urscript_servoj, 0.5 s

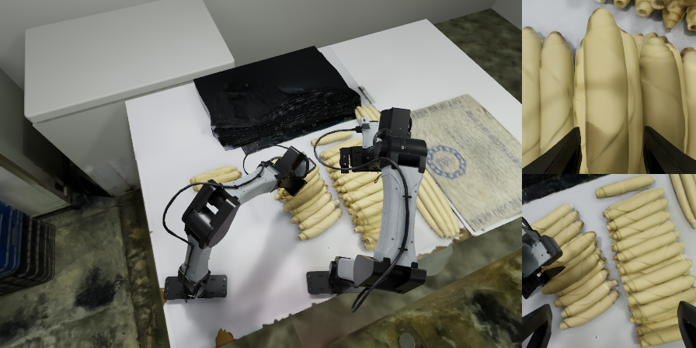R joints -12 77 98 -83 -7 -12, 280 -267 311, 47 2 -88, 4 -100 0, 98. L joints -44 113 79 -25 5 7, 338 -122 80, 31 -43 -85, -80 -60 1, 49. Camera -129 26 985, 49 -2 -87, -4 -100 0
servoj([-0.2060, 1.3482, 1.7066, -1.4502, -0.1171, -0.2093]) # right
rq_move(0) # right
servoj([-0.7747, 1.9662, 1.3874, -0.4344, 0.0880, 0.1230]) # left
rq_move(127) # left

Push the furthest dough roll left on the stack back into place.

servoj([-0.7860, 1.9904, 1.4310, -0.4639, 0.0707, 0.1037]) # left
